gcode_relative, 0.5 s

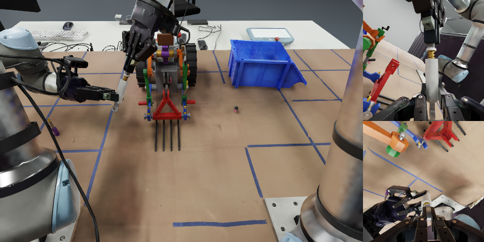R 393 111 262, -39 42 -82, -77 -64 4, 9. L 360 153 187, -34 -94 2, -79 30 54, 21. Camera -127 -1 562, 71 -5 -70, -5 -100 1

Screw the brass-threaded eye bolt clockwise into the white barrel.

T1 G91 G1 X-0.4 Y0.8 Z-0.9 A-25.8 B12.0 C-45.5 S0.0
T2 G91 G1 X0.4 Y-0.1 Z-0.1 A0.0 B0.0 C0.0 S0.4
